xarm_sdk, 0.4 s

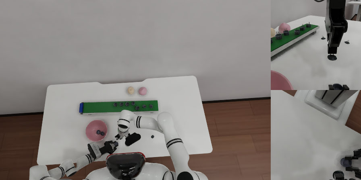R 259 48 89, -8 14 -99, -47 87 16, 1. L 222 97 30, 41 -75 -53, -88 -48 0, 23. Camera 65 -43 1296, 40 -2 -92, -8 -100 -1
right.set_servo_cartesian([259.2, 47.9, 89.0, 170.7, -0.4, -151.4])
right.set_gripper_position(11)
left.set_servo_cartesian([221.9, 96.5, 30.0, 180.0, -58.0, -61.4])
left.set_gripper_position(326)

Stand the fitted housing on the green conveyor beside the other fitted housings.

right.set_servo_cartesian([251.0, 65.3, 86.2, 170.6, -0.2, -151.4])
right.set_gripper_position(0)
left.set_servo_cartesian([222.9, 97.5, 60.6, 180.1, -58.1, -61.5])
left.set_gripper_position(247)
